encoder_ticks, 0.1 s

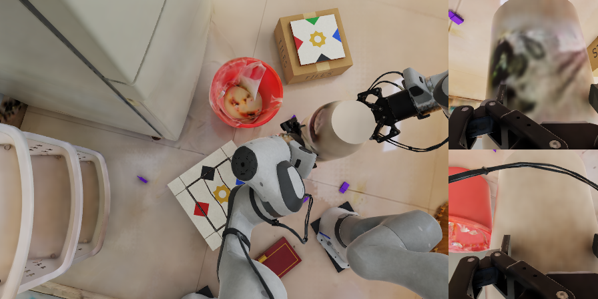R joints -3 -26 -39 -145 22 102 -125, 320 -417 276, 11 68 -72, -99 16 -1, 88. L joints -49 8 -5 -120 -61 147 93, 341 -277 274, -10 -69 -71, 99 -14 0, 88. Camera 373 42 1100, 8 -11 -99, -49 -87 5
2012,1752,1608,395,2304,3212,622,88,1488,2138,1992,680,1354,3722,3104,88

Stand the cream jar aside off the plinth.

2020,1809,1561,455,2314,3165,582,87,1465,2209,1982,779,1394,3722,3043,88
